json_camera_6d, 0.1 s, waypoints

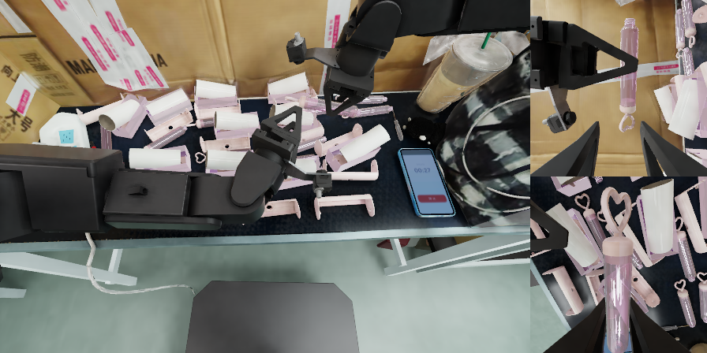R 127 -130 441, -11 48 87, 25 -84 49, 20. L 52 -100 417, 48 -80 35, 2 41 91, 40. Base. Camera 484, 0 -48 -88
{"right": {"position": [0.127, -0.130, 0.441], "rotation": [-0.963, -0.268, 0.030, 0.249, -0.837, 0.487], "gripper": 0.020}, "left": {"position": [0.052, -0.100, 0.417], "rotation": [0.878, 0.431, -0.209, 0.016, 0.409, 0.912], "gripper": 0.040}, "base": [0.000, 0.000, 0.000]}

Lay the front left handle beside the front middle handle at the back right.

{"right": {"position": [0.185, -0.156, 0.468], "rotation": [-0.992, -0.122, -0.023, 0.094, -0.863, 0.497], "gripper": 0.000}, "left": {"position": [0.008, -0.076, 0.402], "rotation": [0.872, 0.438, -0.219, 0.011, 0.430, 0.903], "gripper": 0.040}, "base": [0.000, 0.000, 0.000]}
